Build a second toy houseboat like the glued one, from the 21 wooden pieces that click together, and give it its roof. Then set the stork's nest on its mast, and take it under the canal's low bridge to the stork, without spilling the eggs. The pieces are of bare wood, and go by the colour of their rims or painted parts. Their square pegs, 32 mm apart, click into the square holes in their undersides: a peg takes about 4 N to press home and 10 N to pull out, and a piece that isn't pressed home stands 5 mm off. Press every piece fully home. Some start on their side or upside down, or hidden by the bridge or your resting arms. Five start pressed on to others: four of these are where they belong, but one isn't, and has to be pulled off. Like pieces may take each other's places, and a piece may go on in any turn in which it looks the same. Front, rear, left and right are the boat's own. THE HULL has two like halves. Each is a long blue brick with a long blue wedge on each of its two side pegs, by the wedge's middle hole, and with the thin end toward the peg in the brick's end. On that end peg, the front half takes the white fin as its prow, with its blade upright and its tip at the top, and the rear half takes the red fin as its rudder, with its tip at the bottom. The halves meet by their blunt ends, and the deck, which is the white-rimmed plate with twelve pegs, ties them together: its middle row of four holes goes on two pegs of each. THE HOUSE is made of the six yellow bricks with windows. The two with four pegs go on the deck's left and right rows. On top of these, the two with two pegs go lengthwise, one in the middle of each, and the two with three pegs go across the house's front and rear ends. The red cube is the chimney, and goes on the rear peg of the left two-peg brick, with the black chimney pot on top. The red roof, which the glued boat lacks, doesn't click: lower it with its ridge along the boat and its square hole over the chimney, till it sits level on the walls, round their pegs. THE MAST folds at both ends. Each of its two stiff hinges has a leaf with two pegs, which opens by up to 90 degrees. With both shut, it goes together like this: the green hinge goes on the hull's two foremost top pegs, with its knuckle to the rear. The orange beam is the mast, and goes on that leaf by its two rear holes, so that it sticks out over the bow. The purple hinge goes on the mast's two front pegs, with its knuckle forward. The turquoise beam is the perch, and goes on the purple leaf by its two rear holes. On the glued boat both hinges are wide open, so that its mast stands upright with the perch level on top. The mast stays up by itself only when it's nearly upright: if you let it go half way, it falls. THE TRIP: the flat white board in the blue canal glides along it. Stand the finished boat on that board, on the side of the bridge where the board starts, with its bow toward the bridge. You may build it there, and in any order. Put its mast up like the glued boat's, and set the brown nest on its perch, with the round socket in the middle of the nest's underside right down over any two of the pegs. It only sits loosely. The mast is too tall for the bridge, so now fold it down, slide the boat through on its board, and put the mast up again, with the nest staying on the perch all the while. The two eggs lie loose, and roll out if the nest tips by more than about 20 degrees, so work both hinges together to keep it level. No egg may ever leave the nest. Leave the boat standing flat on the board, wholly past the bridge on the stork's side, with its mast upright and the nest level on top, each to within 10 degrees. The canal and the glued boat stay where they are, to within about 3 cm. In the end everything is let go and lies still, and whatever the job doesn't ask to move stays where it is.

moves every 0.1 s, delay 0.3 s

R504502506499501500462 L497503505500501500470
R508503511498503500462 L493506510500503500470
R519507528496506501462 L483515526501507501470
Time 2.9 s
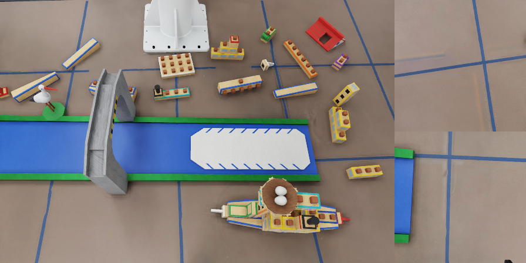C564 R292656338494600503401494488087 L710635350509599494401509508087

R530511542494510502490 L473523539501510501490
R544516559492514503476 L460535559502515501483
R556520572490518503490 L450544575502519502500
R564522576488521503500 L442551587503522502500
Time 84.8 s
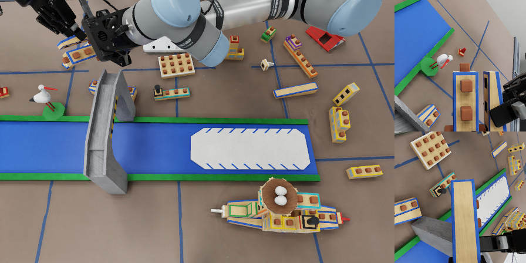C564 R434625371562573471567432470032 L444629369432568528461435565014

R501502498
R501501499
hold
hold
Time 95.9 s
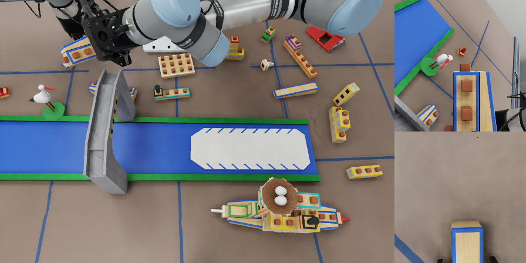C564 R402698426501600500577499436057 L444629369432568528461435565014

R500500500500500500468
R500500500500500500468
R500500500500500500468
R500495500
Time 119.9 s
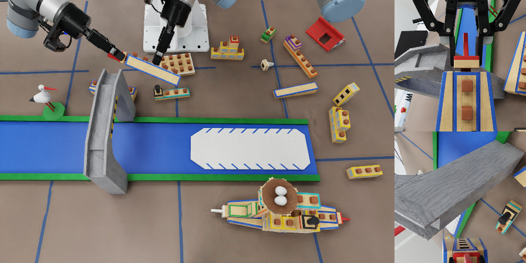C564 R456647376580549465484573566031 L478652377462558428485573567013

R503501500
R503501501
R502501501 L498500501
R502500501 L498499501
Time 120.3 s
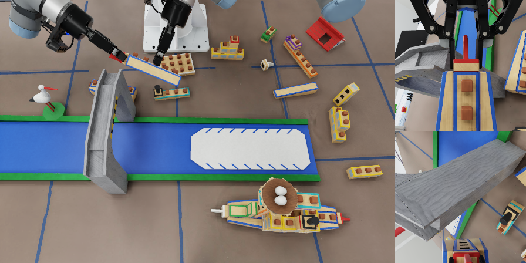C564 R457648376579549464484573566031 L478652377463558427485573566014

R502500501 L498499501
R502500501 L498499501
L498499502
L498499502
L497499502
L497499502
L497499502
L497499502
L497499502
R501500502501499500520 L497499502
R501500502501499500520 L497499502
R501500502501499500520 L497499502
R501500501500499499520 L497499502
R500500500500500499515 L498500501
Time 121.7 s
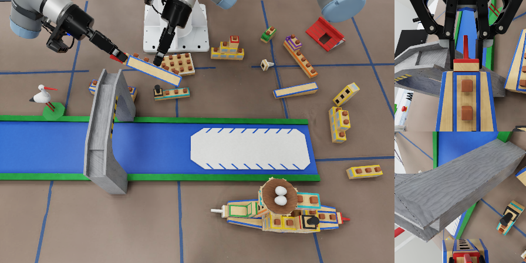C564 R457648376579549464484573566031 L479653376463558427485573566014

hold
hold
hold
hold
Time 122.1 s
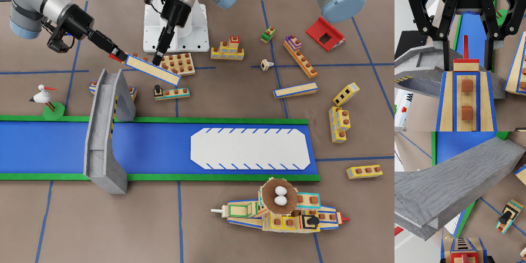C564 R457648376580549465484573566051 L478652377462558428485573566014

hold
hold
hold
hold
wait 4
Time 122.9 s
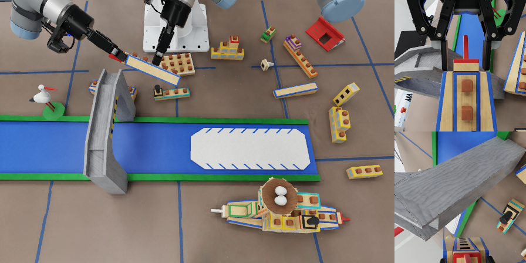C564 R457648376580549465485573566051 L478653377462558428485573567014

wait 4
L505496498502497501490
L509493495504495502490
L522483488510489506490
L534474482515483510490
L551465473523474515490
L565457465528466520490
L574461460532458523484
L580467458534453524483
